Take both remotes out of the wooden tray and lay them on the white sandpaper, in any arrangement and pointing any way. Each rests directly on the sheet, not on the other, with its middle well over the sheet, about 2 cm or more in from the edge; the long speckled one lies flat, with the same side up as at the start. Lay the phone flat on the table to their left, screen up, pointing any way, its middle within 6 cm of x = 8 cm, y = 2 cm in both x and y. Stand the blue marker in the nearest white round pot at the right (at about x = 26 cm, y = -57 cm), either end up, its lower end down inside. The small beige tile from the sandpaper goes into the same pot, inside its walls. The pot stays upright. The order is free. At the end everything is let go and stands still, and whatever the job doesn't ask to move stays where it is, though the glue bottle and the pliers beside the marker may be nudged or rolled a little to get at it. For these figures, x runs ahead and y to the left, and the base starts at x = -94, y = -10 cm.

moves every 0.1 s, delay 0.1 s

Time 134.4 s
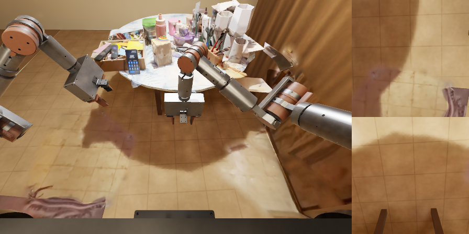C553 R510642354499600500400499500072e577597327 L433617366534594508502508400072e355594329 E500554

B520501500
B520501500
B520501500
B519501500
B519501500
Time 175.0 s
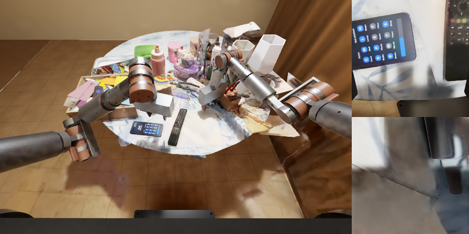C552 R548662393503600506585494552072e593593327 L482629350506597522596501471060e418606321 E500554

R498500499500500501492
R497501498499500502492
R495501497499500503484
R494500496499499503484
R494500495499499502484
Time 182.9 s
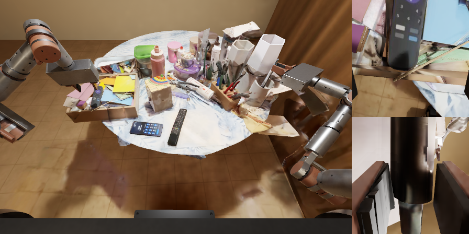C552 R614606401444514582418501443022e614636291 L403616379492595529598501521060e355591324 E500554

R499538499498500500490
R499529499e500506487
R500521499e502505490
R500518499
R500517500
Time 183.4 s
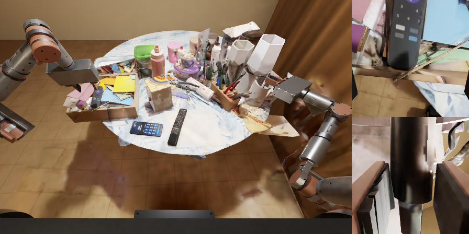C552 R614620401444515582417500444022e612640285 L403616379492595529598501521060e355591324 E500554

R500510500
R499503500
hold
hold
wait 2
R500500500500499500521 L499512501499503505494
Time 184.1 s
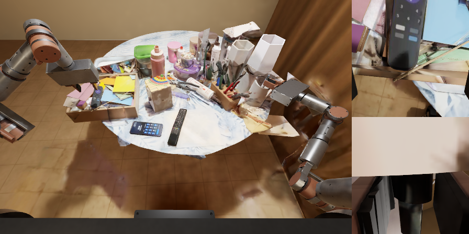C552 R614623401444515582417500444022e612640284 L403616379492595529598501521060e355591324 E500554

R500500500500499500521 L499525502498506510494
R501499500500500500508 L499531503497507511500
L499531503497507511500
R505496493 L499518501499504507500
R510491486 L500505499
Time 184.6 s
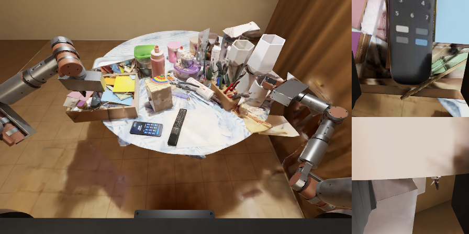C552 R614622400443515581418500443043e613640283 L402629380479594527598519510056e357592324 E500554

R514488481501500500500
R516486479
R519483476
R521479473e529503482
R519481475e531502480
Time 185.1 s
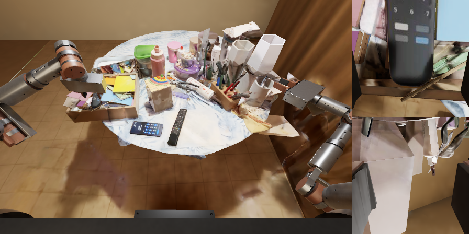C552 R622613388443514581418500443043e619641279 L402629380479594527598519510056e357593324 E500554

R515487479
R508493489
R503498497
hold
hold
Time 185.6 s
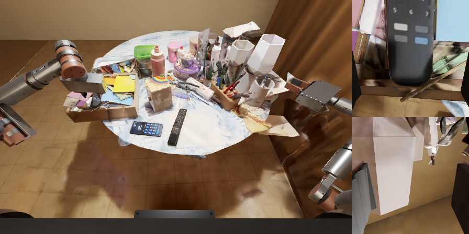C552 R627609383444514582418500443043e626642274 L402629380479594527598519510056e357594324 E500554

L497510499
L494520497499499500500
L493524496
L494523498
L494521501
L495519503
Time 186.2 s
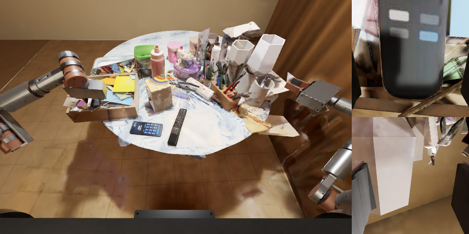C552 R627609383444514581418500443043e626642274 L400640380480594527598518510056e355597321 E500554

L497511502
L500500500
L500500500
L499501499
L501495498
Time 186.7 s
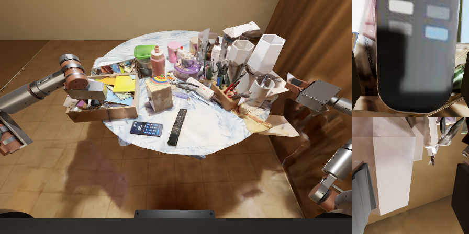C552 R627609383444514581418500443043e626642274 L399640381480594528598518511055e354598320 E500554

L502494498
L501495499
L501498500
hold
hold
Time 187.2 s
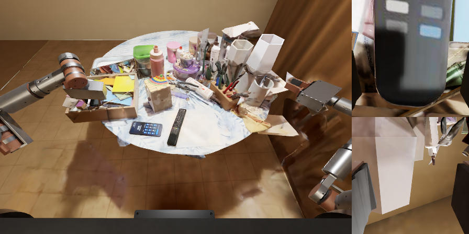C552 R626610383444514581418500443043e626642274 L399639380479594527598518511055e354597320 E500554

hold
hold
hold
L500497500503500500500
L499494501506500500500
L499497501509500501500
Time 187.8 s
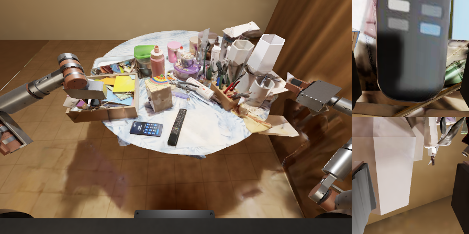C552 R627610383444514581418500443043e626642274 L400638380479593531598518511055e353598319 E500554

L499500501512500501500
L499502499511500501500
L498502499511500501500
L499502500506500501500
L499502499
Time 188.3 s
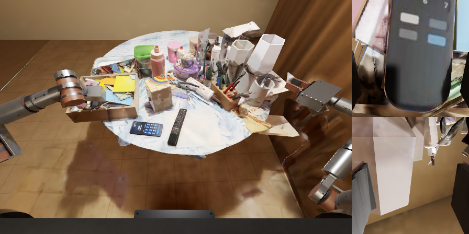C552 R627610383444514581418500443043e626642274 L399638380478585548597517515055e350601315 E500554

hold
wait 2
L500504500
L501507500
L501506497
L500504494
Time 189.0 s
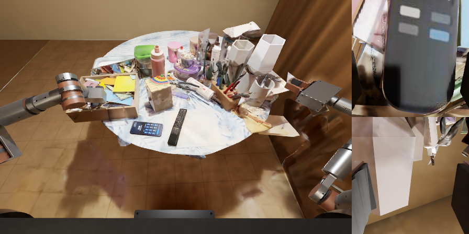C552 R627610383444514581418500443043e626642274 L399639380477585548597517515055e349602315 E500554

L500502492
L501501491
L500501495
hold
Le502504498
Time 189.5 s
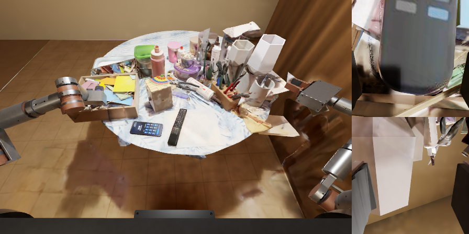C552 R627610383444514581418500443043e626642274 L400640378478585548597517515055e349603313 E500554

Le502504498
hold
hold
hold
L500500503500500500495
L499499506500500500495
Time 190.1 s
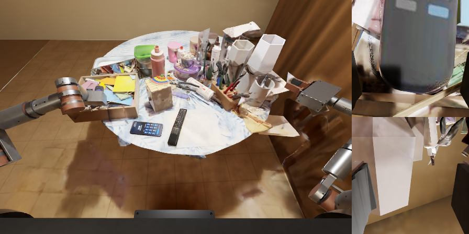C552 R627610383444514581418500443043e626642274 L400640378478585548597517515053e349604313 E500554

L499499506
L499499507
L499500507
L500501507
L500501504
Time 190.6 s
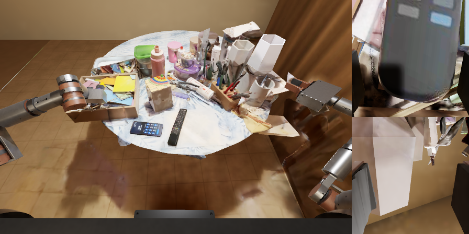C552 R627610383444514581418500443043e626642274 L399641381477585547597518515052e350603314 E500554

hold
hold
hold
L500501500500502497500
L500501501500504495500
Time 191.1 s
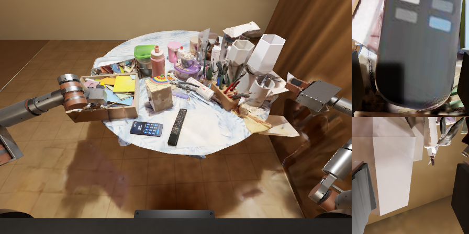C552 R627610382444514581418500443043e626642274 L400641382480585548598516514052e348603313 E500554

L498502501500505496500
L498502501500505496500
L498502500500505495500
L499501501500505495500
L498501500500503498500
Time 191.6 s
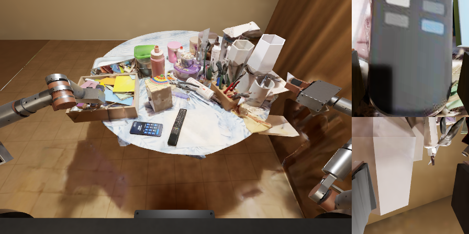C552 R627610383444514581418500443043e626642274 L399642382492587549600507504052e342602310 E500554

hold
hold
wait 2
L500500500500500500493
L500500500500500500493
L500500500500500500486
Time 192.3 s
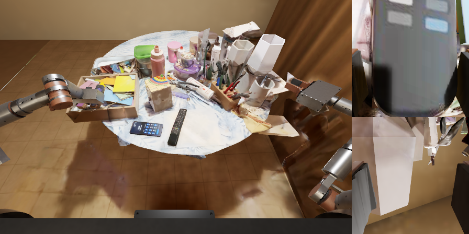C552 R627610383444514581418500443043e626642274 L398642382492587549600507503047e341602308 E500554

L500500500500500500486
L500500500500500500486
L500500500500500500493
L501500500500500500493
L500500500500500500493
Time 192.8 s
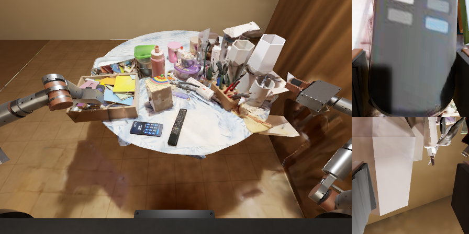C552 R627610383444514581418500443043e626642274 L398642382492587549600507503044e341601309 E500554

hold
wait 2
L500488500
L500477499
L503468499499504499490
L506465498497507498490
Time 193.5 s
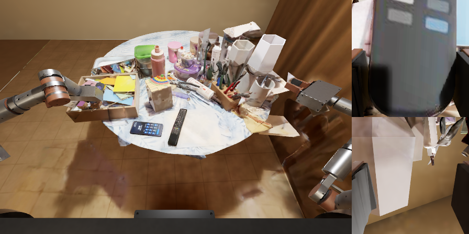C552 R627610383444514581418500443043e626642274 L400635381495588548600506500044e341598311 E500554

L513463495495511498490
L521463493493515498490
L538474486495512498490
L553485479497508498490
L561493474497508498490
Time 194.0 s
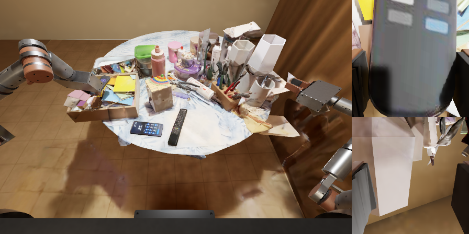C552 R627610383444514581418500443043e626642274 L415620374506592539598501481043e349591320 E500554

L561493474497507498490
L561494474497507499490
L561494474498507499490e556508516
L561495474498507499490e559509512
L562495473497507498490
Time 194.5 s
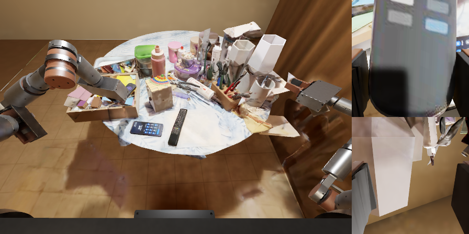C552 R627610383444514581418500443043e626642274 L447618360513594533595498469043e375594329 E500554

L562496473497506498490
L562497474497506499490
L562503477499505499490e561511493
L561509481501504498490e560518486
L556518484501502498490
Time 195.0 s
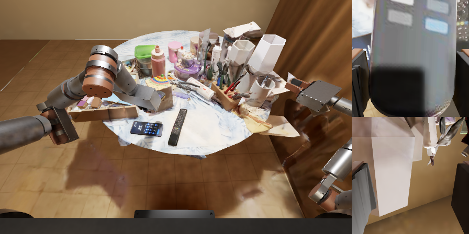C552 R627610382444514581418500443043e626642274 L479618348518594529592495461043e404597329 E500554

L550522489502500499490
L545528494503499499490e535520479
L543531498504498498490e533525474
L542536498504497498490
L540537500505496498490
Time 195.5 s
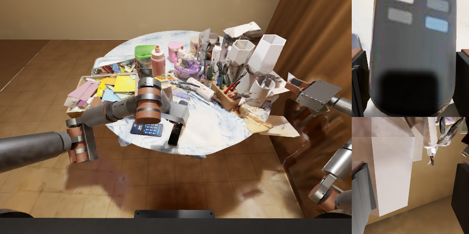C552 R627610382444514581418500443043e626642274 L503633346520591536593494464043e422607318 E500554

L537536501505496499490e525519473
L536536502505496499490e528520469
L527534501503498499490
L516530503502499500490
L508528505e506514482
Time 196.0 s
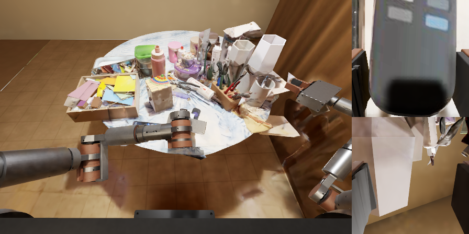C552 R627610383444514581418500443043e626642274 L519651348519588544595495469043e432614308 E500554

L504526505e504517480
L502522502
L500516501
L500508500
L500502499e501505494
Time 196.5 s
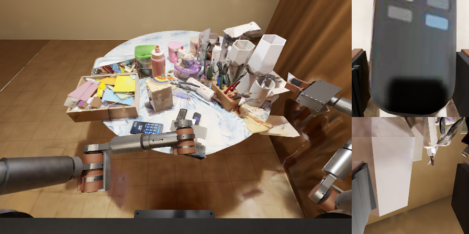C552 R627610383444514581418500443043e626642274 L520661349519588544595495469043e433618302 E500554

Le501504494
hold
hold
hold
L500500500500500500514
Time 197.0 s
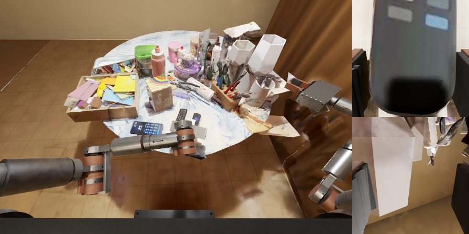C552 R627610383444514581418500443043e626642274 L520661349519588544595495469043e433619301 E500554

L500500500500500500514
L500500500500500500506
hold
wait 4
L497489495
L495478489
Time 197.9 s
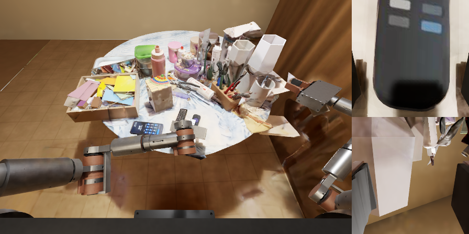C552 R627610383444514581418500443043e626642274 L519659349519588544595495469057e433619302 E500554

L489470489498502500500
L484466492496504501500e499498503
L472461500493507504500e496491513
L463458505490510505500
L458458512491511505500
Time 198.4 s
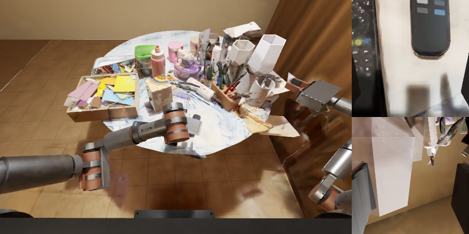C552 R627610383444514581418500443043e626642274 L507641346518593533591497459057e430615307 E500554

L455461514492511506500
L451468518494512507500e470472537
L449473520496513507500e462471537
L444479524499514508500
L445483524500514508500
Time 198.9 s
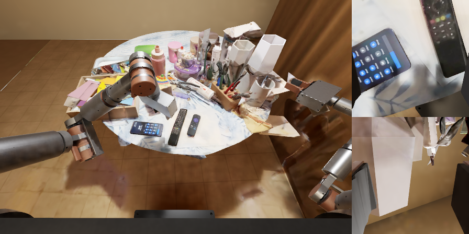C552 R627610383444514581418500443043e626642274 L481625354512598519578503438057e415603322 E500554

L444487525500513508500
L445488527500513508500e453478519
L449493529502512506500e453480515
L453497531504511505500
L456503531505511505500
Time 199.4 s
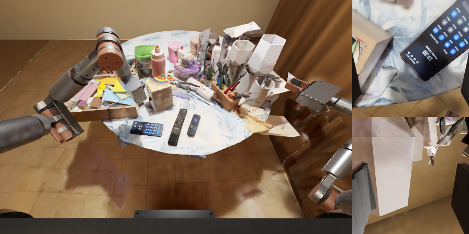C552 R627610383444514581418500443043e626642274 L454621368503598519559514420057e394595331 E500554

L459506532505510504500
L466506526504508503500
L472505521504506503500
L485503511502503502500
L495501503
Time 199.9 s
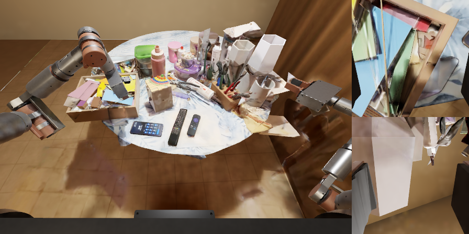C552 R627610383444514581418500443043e626642274 L439623381501597526546522414057e380593331 E500554

hold
hold
L497507506496500499493
L494515512491501499493
L491520517488501500486
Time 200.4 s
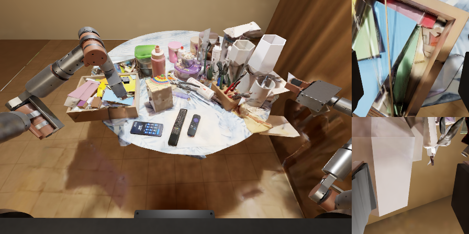C552 R627610383444514581418500443043e626642274 L437627383502598519546516412052e380591331 E500554

L491521519488500500486
L492519517489500499486
L493517515489500499486
L496509509494500500488
L500501502499500500493
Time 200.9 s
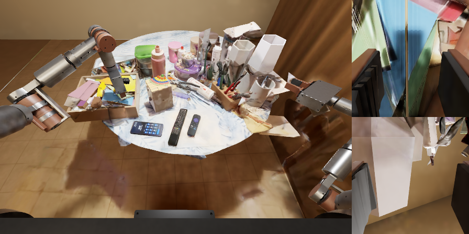C552 R627610382444514581418500443043e626642274 L433636391502600500545499411026e383587334 E500554

hold
hold
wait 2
L504506502500500500493
L508512505500500500493
L507512504500501501495
